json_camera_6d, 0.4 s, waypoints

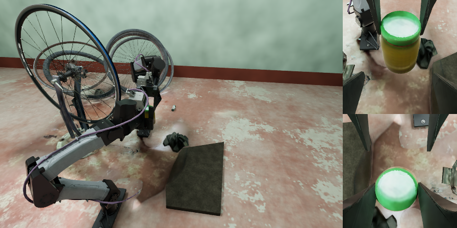R -110 -29 897, -18 92 -35, -97 -12 20, 51. L -126 23 857, 25 -33 91, 97 11 -23, 86. Camera 817, 0 -84 -54
{"right": {"position": [-0.110, -0.029, 0.897], "rotation": [-0.144, -0.379, -0.914, -0.972, -0.119, 0.202], "gripper": 0.051}, "left": {"position": [-0.126, 0.023, 0.857], "rotation": [0.028, -0.938, -0.347, 0.968, 0.112, -0.226], "gripper": 0.086}}

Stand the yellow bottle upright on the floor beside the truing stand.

{"right": {"position": [-0.110, -0.029, 0.897], "rotation": [-0.144, -0.378, -0.915, -0.972, -0.119, 0.202], "gripper": 0.011}, "left": {"position": [-0.106, 0.020, 0.930], "rotation": [0.051, -0.944, -0.325, 0.966, 0.129, -0.224], "gripper": 0.087}}
